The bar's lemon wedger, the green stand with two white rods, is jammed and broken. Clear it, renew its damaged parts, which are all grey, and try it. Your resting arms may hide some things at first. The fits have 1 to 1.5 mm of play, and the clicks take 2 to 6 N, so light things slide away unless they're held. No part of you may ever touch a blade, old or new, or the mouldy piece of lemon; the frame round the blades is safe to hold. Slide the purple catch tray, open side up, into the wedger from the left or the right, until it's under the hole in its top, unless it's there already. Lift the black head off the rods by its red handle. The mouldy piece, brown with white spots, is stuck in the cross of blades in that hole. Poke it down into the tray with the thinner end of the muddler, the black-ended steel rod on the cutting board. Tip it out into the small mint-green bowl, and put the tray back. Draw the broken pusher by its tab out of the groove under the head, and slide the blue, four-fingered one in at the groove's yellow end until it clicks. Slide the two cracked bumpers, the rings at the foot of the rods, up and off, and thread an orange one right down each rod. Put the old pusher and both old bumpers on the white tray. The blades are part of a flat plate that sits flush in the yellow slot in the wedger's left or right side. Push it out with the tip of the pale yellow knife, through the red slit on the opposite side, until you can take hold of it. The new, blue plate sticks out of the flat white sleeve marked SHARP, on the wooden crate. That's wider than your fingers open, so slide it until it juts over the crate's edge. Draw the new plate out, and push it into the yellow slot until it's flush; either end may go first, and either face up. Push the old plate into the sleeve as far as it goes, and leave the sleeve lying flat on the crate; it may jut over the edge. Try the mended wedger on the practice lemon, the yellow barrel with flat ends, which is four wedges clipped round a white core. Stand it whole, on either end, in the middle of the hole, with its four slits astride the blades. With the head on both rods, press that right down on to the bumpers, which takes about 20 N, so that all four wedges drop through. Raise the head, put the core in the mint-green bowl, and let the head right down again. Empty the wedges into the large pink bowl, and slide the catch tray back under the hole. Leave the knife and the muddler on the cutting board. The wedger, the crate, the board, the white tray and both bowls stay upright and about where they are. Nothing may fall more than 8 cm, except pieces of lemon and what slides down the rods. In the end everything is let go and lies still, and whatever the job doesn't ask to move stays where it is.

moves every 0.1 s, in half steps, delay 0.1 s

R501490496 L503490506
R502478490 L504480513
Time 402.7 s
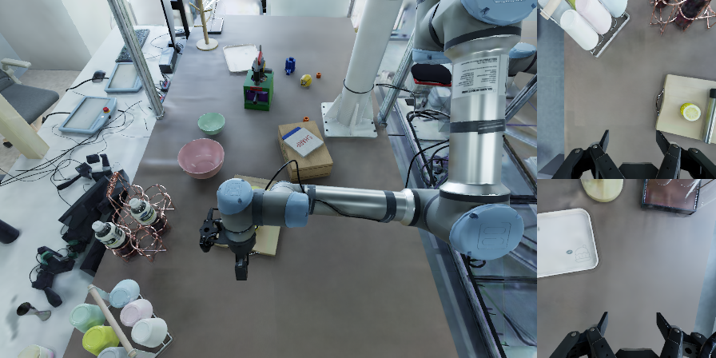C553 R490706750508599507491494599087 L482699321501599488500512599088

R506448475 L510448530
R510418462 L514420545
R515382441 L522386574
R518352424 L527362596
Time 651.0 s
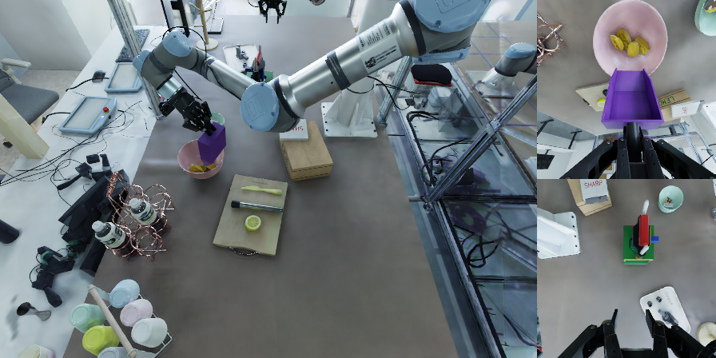C553 R503667621500600500401500515054 L447681438562573472541500591023

L497494500
L497496500
L497496500
hold
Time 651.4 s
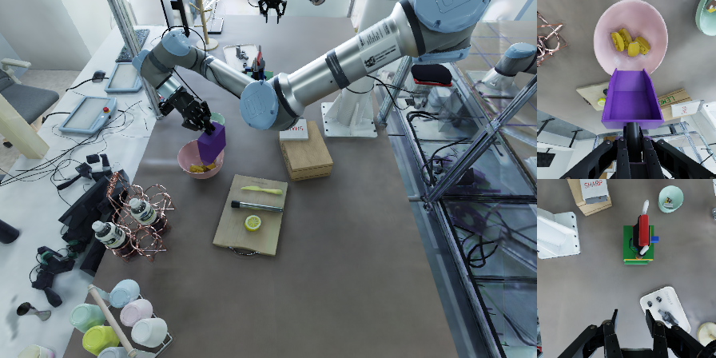C553 R503667621500600500401500515054 L446681438563573472541500591023

hold
hold
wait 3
L509504497503500506490
L516506493507500510490
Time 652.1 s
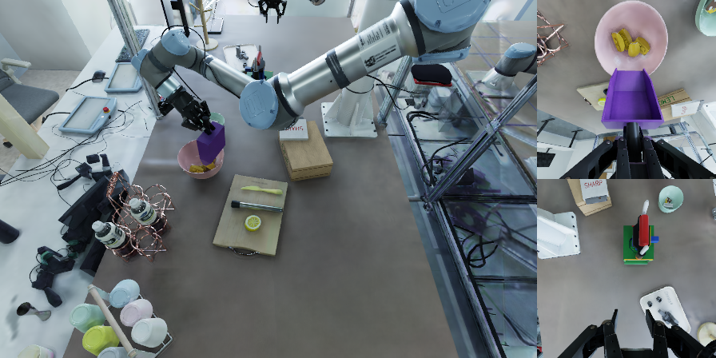C553 R503667621500600500401500515054 L446680438562573472541500591023

L537512483513500524490
L555518474517500537490
L581524463525500554490
L604528454531498568490
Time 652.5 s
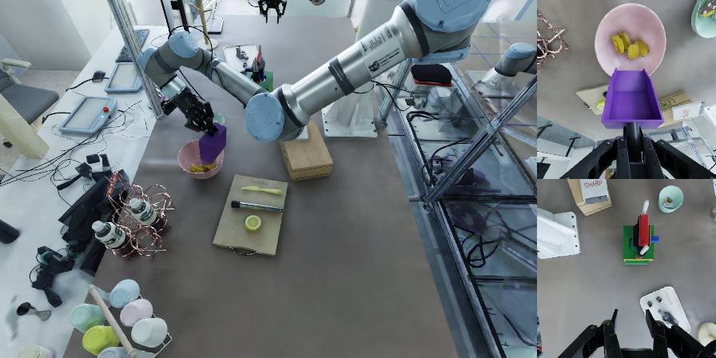C553 R503667621500600500401500515054 L449682436556579475541500591023

L614528456533500574490
L615526460538502575490
L602528487539510568490
L588534512540518561490
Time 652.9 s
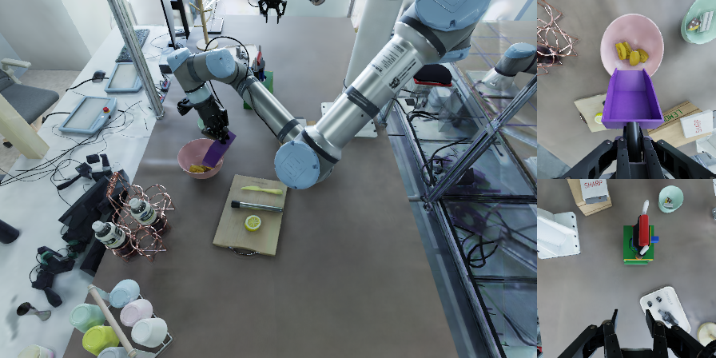C553 R503667621500600500401500515054 L461686430529595486541501591023

L566544553545534554490
L547552585548548549490
L536566619555562550490
L528578643560574553490
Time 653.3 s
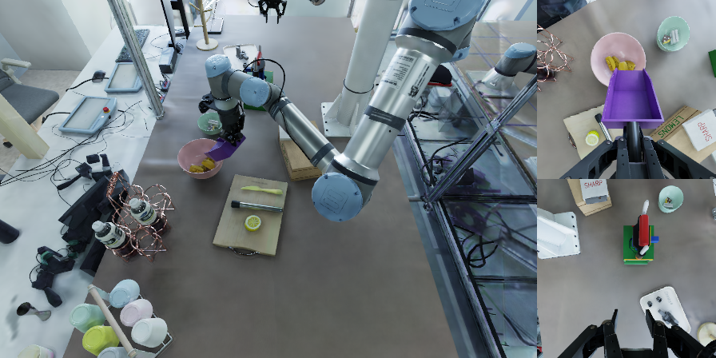C553 R503667621500600500401500515054 L468691435505600502552496585023

L527586659565582557490
L528590669566588559490
L528596677566590556490
L530602684565594554490
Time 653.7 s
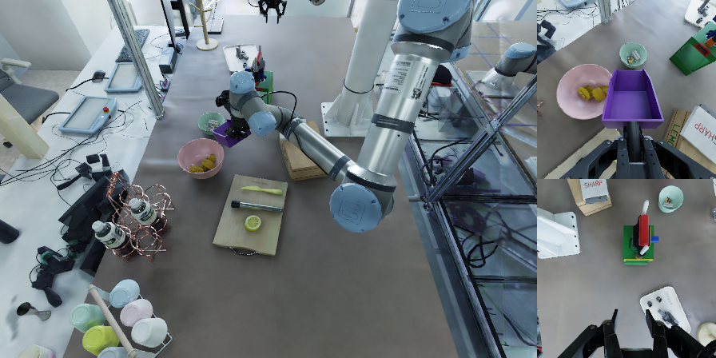C553 R503667621500600500401500515054 L470700452487595528578492563023

L525608691555592541490
L522614694545590529490
L518616692531584517490
L514618691523580509490
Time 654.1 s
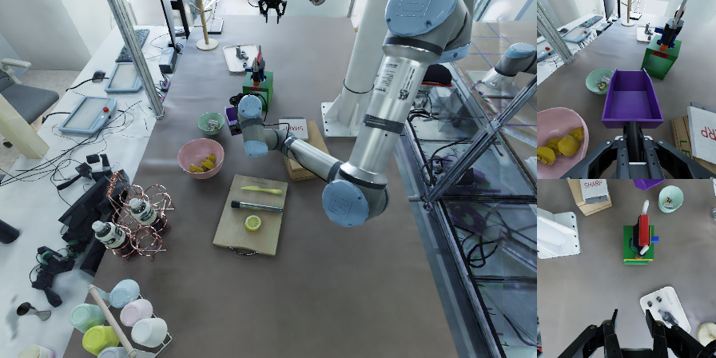C553 R503667621500600500401500515054 L472713475487583554596497528023

L511610680514572503490
L511600671510564502490
L514576660506548500490
L517556651503536500490
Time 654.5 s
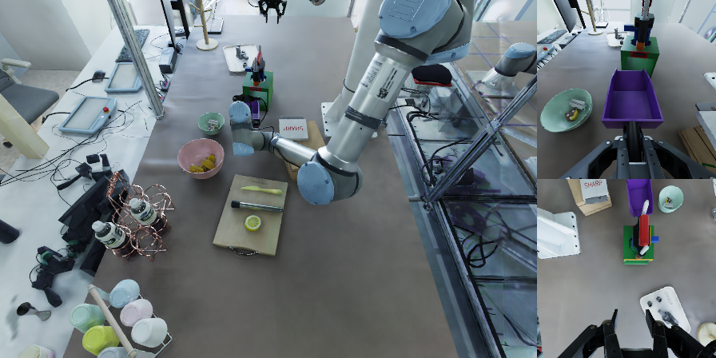C553 R503667621500600500401500515054 L473726496502579562600499497023

L520536646503522500490
L523522643501514499490
L526514640500506500490
L526510640
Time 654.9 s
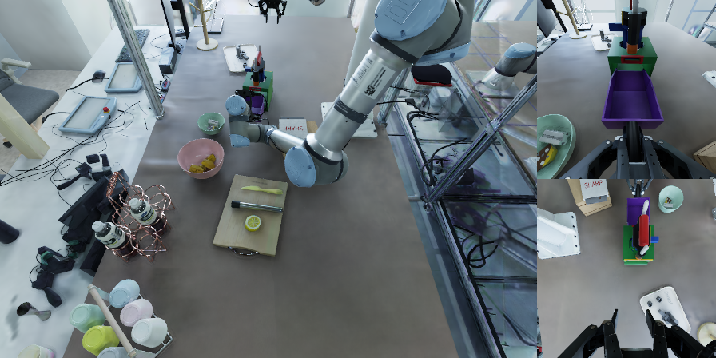C553 R503667621500600500401500515054 L475731514509578562599499486023

L527508639
L527508639
L527506639
L526506637
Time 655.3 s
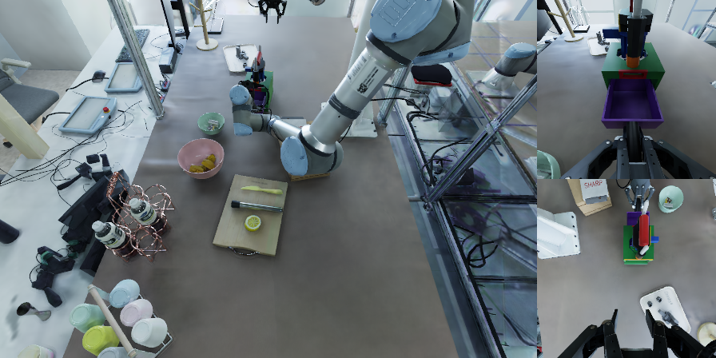C553 R503667621500600500401500515054 L477732530509578562599500485023

L524506625
L522508613
L519508594
L516510577
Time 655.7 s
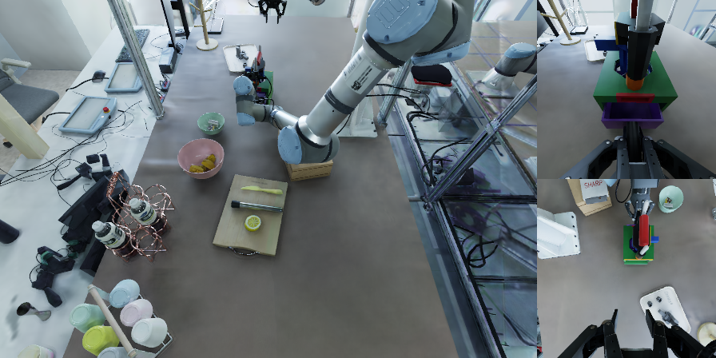C553 R503667621500600500401500515054 L479732545509578562599500485023

L515510561
L512512550
L511510534
L510508524
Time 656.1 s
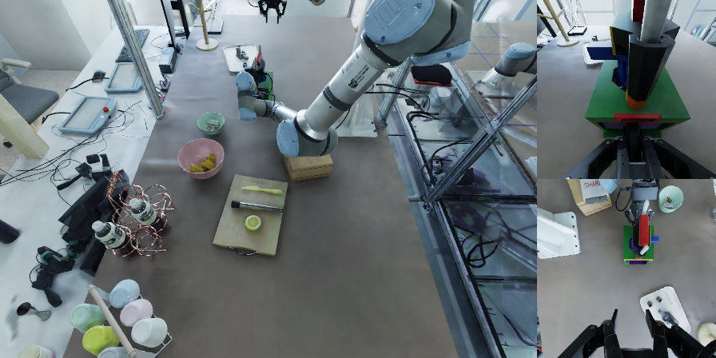C553 R503667621500600500401500515054 L480733553509578562599500485023

L508506514
L507504510
L506504506
L507504504
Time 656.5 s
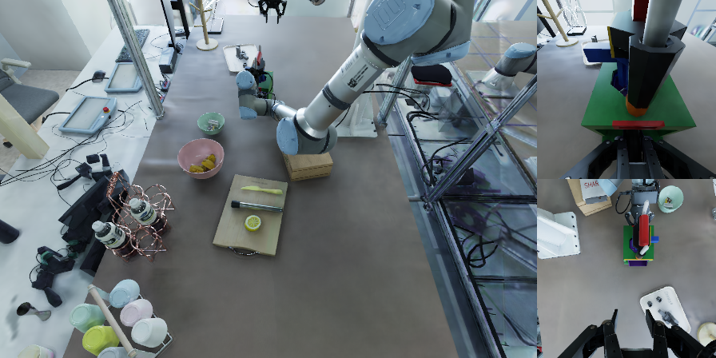C553 R503667621500600500401500515054 L481733555509578562599500485023

L506504503
L504502501
hold
hold
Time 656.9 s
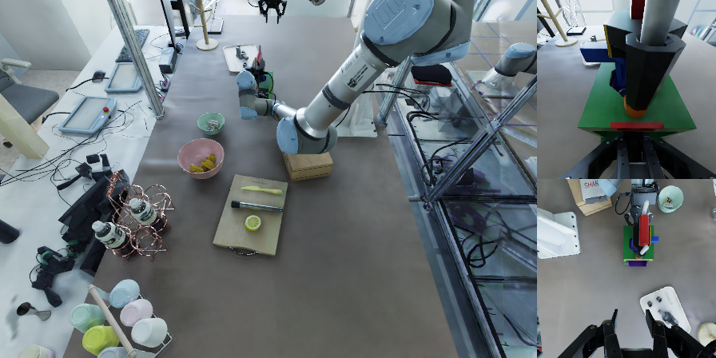C553 R503667621500600500401500515054 L481734555510578562599499485023

L500500500500500500519
L500500500500500500519
L499500499500500500519
L499500499500500500519
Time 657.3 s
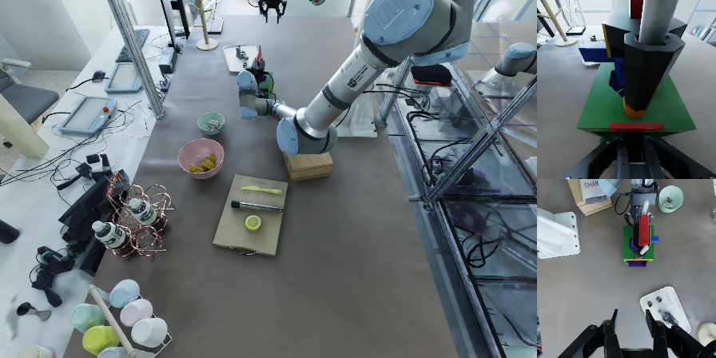C553 R503667621500600500401500515054 L482734555510578562599499485024

L499498499500500500517
hold
hold
hold
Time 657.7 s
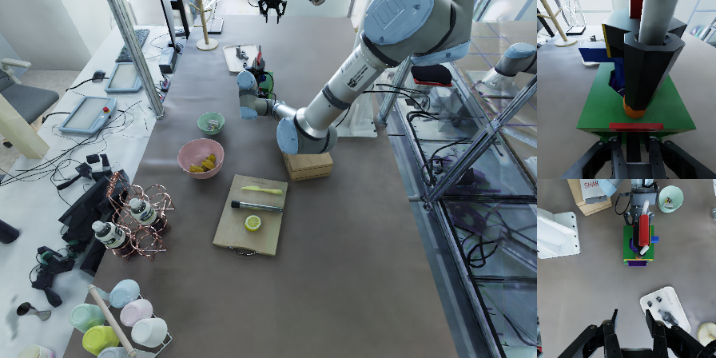C553 R503667621500600500401500515054 L482734555510578562599499485042

L497490494
L497482489
L495458472
L492438458
L489414443
L488398433
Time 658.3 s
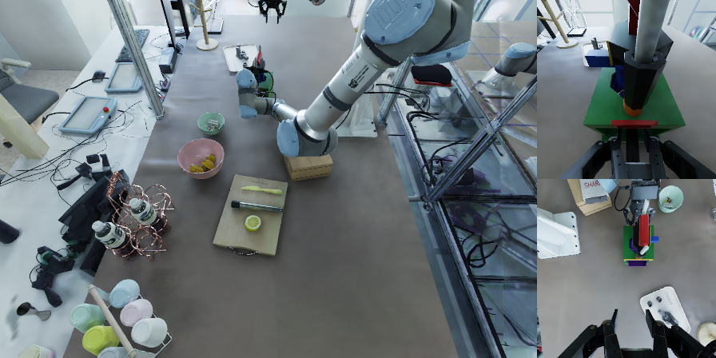C553 R503667621500600500401500515054 L481729553510578562599499485042

L488398433
L488402436
L491422448
L493440459
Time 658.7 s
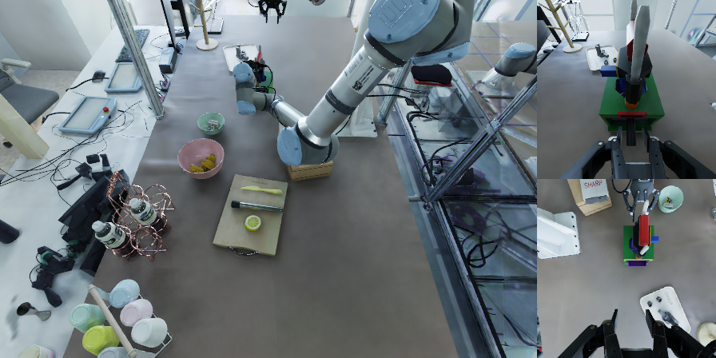C553 R503667621500600500401500515054 L480717545510578562599499485042

L495460472
L497476483
L496488490
L497494494
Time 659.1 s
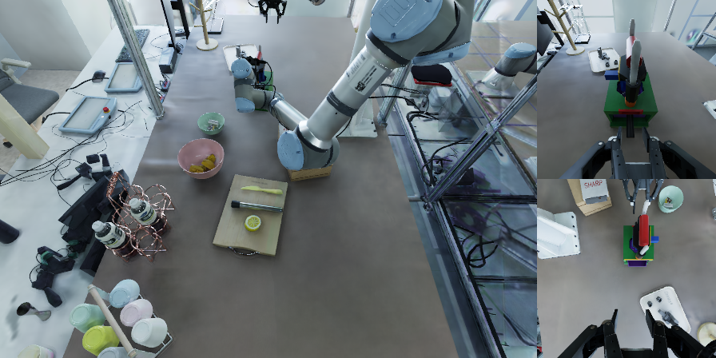C553 R503667621500600500401500515054 L479712542510578562599499485042

L497498497
hold
hold
hold
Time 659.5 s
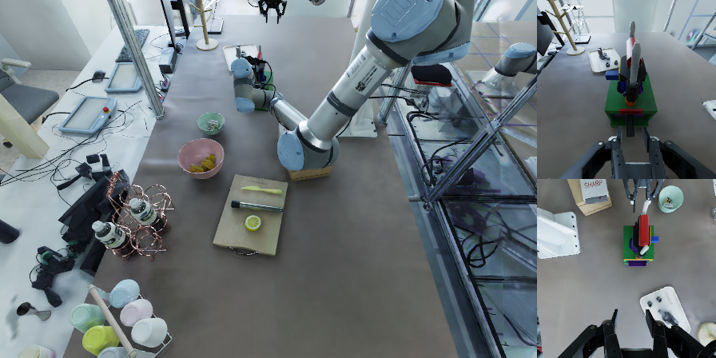C553 R503667621500600500401500515054 L479711541510578562599499485042

hold
hold
hold
hold
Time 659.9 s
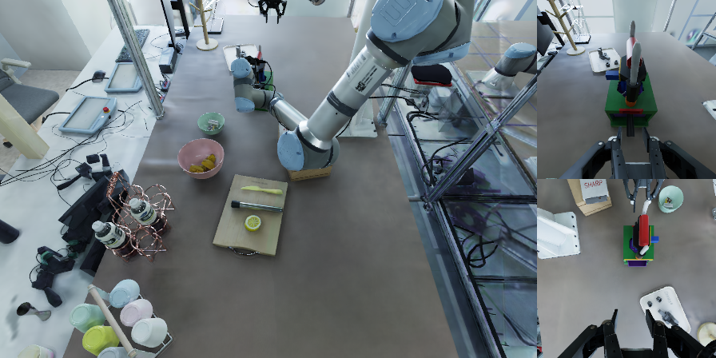C553 R503667621500600500401500515054 L479711541510578562599499485042

hold
hold
hold
hold
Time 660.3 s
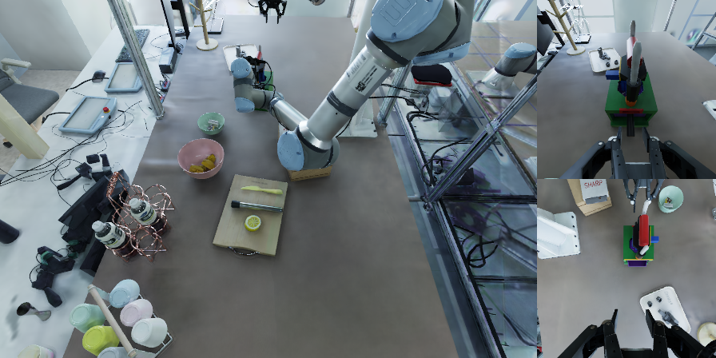C553 R503667621500600500401500515054 L479711541510578562599499485042

hold
hold
hold
hold
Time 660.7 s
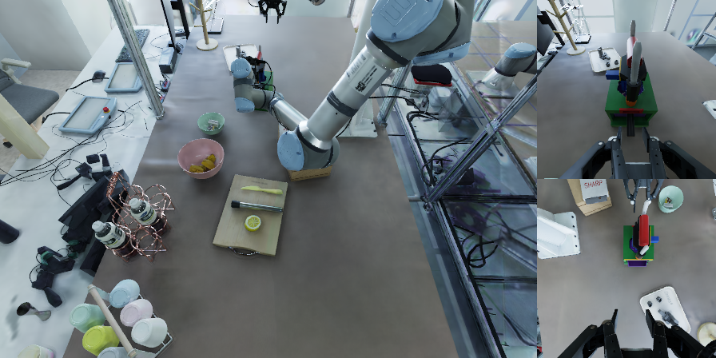C553 R503667621500600500401500515054 L479711541510578562599499485042

done
